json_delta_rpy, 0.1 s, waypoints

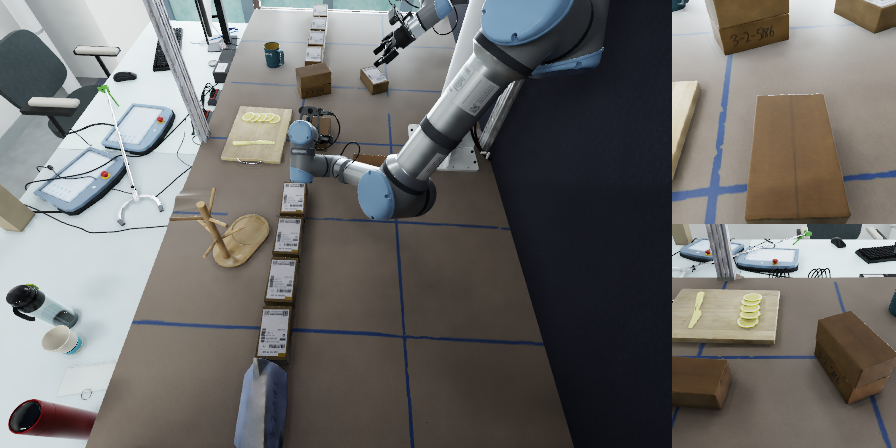R 290 -229 245, 72 -1 -69, -1 -100 0, 88. L 514 70 79, -6 -70 -71, -100 9 0, 87. Camera 408 1111 1003, 1 -57 -82, -100 -3 1

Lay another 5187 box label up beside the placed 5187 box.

{"right": {"position": {"x": -0.1, "y": -0.2, "z": 0.2}, "rotation": {"roll": -0.4, "pitch": 0.3, "yaw": 0.4}}, "left": {"position": {"x": -1.2, "y": -3.1, "z": -1.2}}}
